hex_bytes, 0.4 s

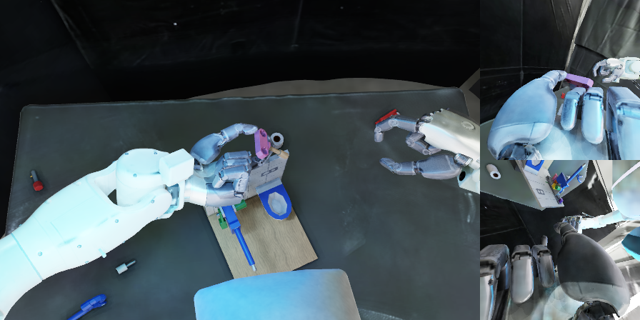R 248 696 265, -78 63 -1, 19 21 -96, 29, tips -43 -76 198, -39 -112 197, -20 -77 98, -1 -80 91, 17 -86 81. L 35 679 288, 67 -39 63, 74 45 -50, 15, tips -42 87 192, -43 111 194, -20 75 101, 1 78 94, 18 84 83. Camera 1037, 0 94 33, 100 0 0

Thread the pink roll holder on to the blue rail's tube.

800800800800800800ABA8008008008008008008008008008008008008008008007CC8238408157F77E7FFF800800800800800800800800800800800800800800800
